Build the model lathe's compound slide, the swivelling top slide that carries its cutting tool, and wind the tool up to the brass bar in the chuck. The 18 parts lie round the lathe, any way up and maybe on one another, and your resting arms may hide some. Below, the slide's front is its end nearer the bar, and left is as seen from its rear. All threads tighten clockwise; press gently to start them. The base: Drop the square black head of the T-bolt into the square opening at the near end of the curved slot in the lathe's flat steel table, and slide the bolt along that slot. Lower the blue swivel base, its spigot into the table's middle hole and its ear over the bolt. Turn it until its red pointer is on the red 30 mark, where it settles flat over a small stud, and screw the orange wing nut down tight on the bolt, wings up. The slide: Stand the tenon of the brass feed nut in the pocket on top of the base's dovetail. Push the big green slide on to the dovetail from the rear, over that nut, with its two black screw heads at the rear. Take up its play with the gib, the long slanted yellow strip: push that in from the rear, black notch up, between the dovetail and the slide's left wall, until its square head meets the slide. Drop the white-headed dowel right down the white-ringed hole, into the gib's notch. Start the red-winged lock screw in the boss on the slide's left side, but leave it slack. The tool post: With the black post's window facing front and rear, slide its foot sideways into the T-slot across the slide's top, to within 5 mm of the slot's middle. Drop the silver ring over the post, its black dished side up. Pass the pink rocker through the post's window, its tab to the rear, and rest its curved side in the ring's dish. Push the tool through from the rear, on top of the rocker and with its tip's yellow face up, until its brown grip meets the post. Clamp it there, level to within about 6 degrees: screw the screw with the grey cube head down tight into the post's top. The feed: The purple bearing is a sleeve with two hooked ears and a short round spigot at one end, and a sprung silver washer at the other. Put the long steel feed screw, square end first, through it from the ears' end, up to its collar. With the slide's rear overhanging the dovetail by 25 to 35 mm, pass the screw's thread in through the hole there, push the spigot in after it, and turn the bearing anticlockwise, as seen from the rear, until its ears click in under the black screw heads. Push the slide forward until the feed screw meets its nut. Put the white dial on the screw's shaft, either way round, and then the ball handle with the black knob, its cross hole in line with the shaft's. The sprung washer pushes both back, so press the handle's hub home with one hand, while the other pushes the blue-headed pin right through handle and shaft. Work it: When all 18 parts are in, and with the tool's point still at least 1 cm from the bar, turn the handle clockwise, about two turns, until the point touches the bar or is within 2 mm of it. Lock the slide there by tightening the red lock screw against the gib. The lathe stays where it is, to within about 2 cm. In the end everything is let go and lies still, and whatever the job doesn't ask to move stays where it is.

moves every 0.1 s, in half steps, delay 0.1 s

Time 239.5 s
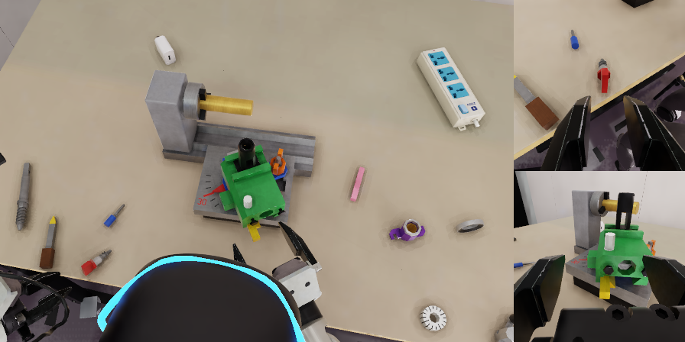C563 R500647296456503590590501544070e535651212 L426671286561548564572500431029e417628222

L524524523
L522522522
L519518520
L519518520
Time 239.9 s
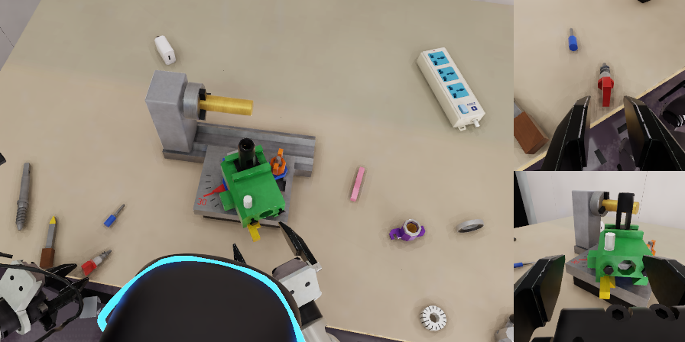C563 R500647296456503590590501544070e535651212 L430675290558549565574501433029e418630223

L513512513
L510506506
L504502501500498500471
L502500501502498500471
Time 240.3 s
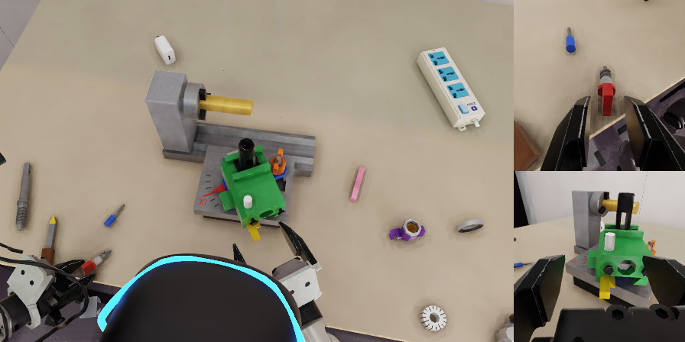C563 R500647296456503590590501544070e535651212 L432677292558550565574501433023e418632224

L502502501500498500485
L502502501500500500494
L502502501500500500494
L502502500500500498494
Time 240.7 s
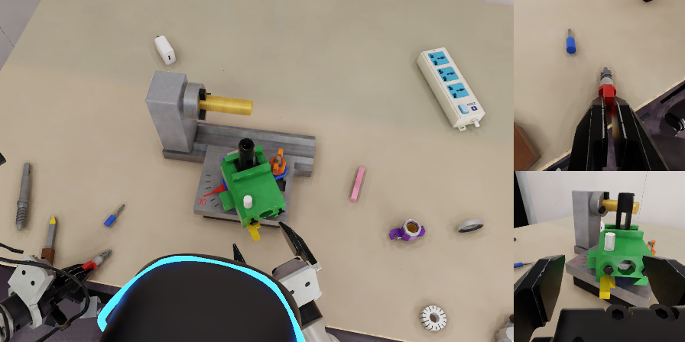C563 R500647296456503590590501544070e535651212 L432677292557549565575501433007e418632224

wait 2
L500484500
L500466500
L498454500
L500444508
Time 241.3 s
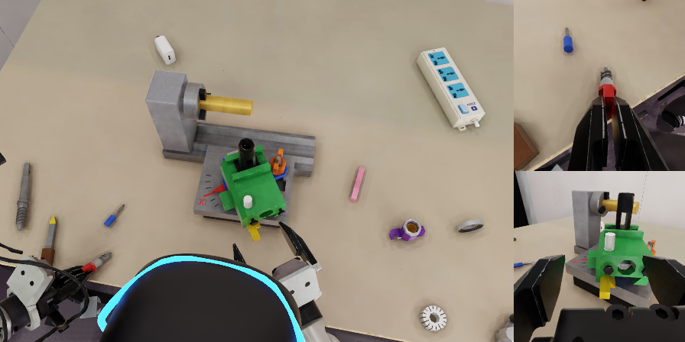C563 R500647296456503590590501544070e535651212 L432675291558551564574500433006e418630223

L500462508
L502476508
L499488506
L499490504
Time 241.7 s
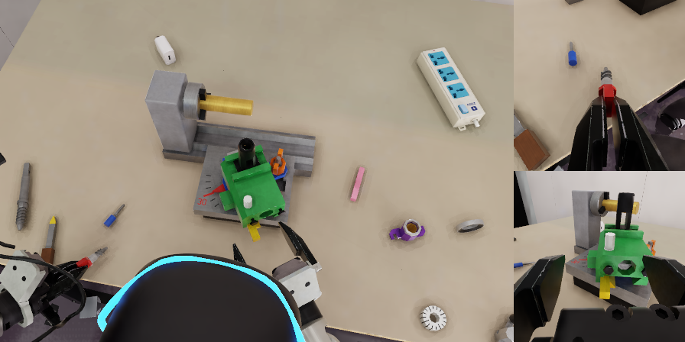C563 R500647296456503590590501544070e535651212 L432670292558550564574500433007e417627222

L499490504
L499492504
L499494502
L499496502
